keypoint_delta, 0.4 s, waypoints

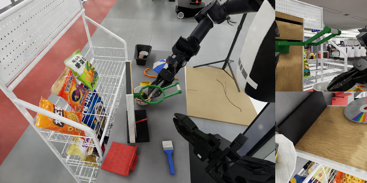R 65 688 642, -65 49 -58, -72 -18 67, 17. L 140 530 379, -56 -1 83, -1 100 1, 29. Camera 763, -1 71 70, 100 1 0

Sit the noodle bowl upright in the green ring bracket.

R496511495498499503504501497 L500500500500505500500496500
